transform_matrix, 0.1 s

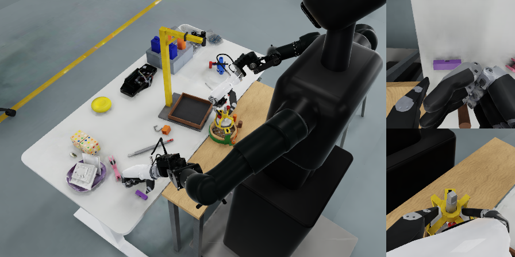R 319 6 126, -61 51 -61, 63 78 2, 32, tips -15 118 192, -16 176 201, -26 128 150, -48 134 143, -69 139 137. L 379 448 55, -1 -5 -100, 100 6 -1, 58, tips 57 117 194, 59 196 201, 60 135 146, 80 139 136, 101 145 128. Camera -145 775 1143, 40 -48 -78, -77 -64 0
right matrix: -0.479 0.632 -0.610 0.319 0.374 0.775 0.509 0.006 0.794 0.015 -0.607 0.126; gripper: 0.032; thumb: -0.015 0.118 0.192; index: -0.016 0.176 0.201; middle: -0.026 0.128 0.150; ring: -0.048 0.134 0.143; little: -0.069 0.139 0.137
left matrix: -0.058 0.998 -0.005 0.379 0.997 0.058 -0.049 0.448 -0.048 -0.008 -0.999 0.055; gripper: 0.058; thumb: 0.057 0.117 0.194; index: 0.059 0.196 0.201; middle: 0.060 0.135 0.146; ring: 0.080 0.139 0.136; little: 0.101 0.145 0.128

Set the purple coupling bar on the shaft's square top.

right matrix: -0.478 0.632 -0.610 0.319 0.374 0.775 0.510 0.006 0.795 0.016 -0.607 0.126; gripper: 0.037; index: -0.016 0.175 0.200
left matrix: -0.075 0.997 -0.003 0.375 0.997 0.075 -0.024 0.452 -0.024 -0.005 -1.000 0.048; gripper: 0.064; index: 0.059 0.195 0.201
